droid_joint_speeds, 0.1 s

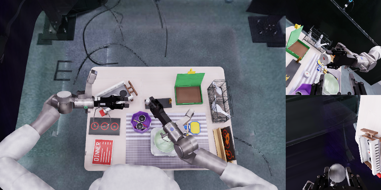R joints 8 54 -54 -119 146 -23 6, 424 -68 237, 82 53 -19, -31 15 -94, 37. L joints -55 55 80 -88 -89 19 -52, 409 48 281, 2 -99 -13, -73 -11 68, 54. Camera 74 -17 1281, 35 -1 -94, -1 -100 1

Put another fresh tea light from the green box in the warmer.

[-0.25, -0.42, 0.09, 0.55, 0.11, 1.28, 0.75, 1.00, 0.00, 0.00, -0.02, 0.00, -0.01, 0.01, 0.01, 0.22]
